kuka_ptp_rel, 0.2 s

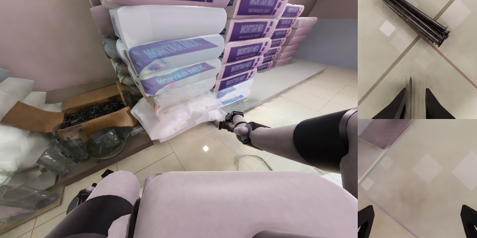R joints -30 -1 28 -40 -10 49 -4, 590 -329 81, 33 -11 -94, -30 -95 0, 89. L joints 52 22 49 -120 -27 30 -71, 177 469 34, 23 -8 -97, -31 -95 0, 19. Torso joints 19. Base. Camera 66 61 738, 71 0 -71, 0 -100 -1

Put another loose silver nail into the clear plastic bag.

L: PTP_REL {A1 -0.19, A2 -0.02, A3 0.00, A4 0.06, A5 0.00, A6 0.00, A7 0.00}
L: GRIP(19.6)
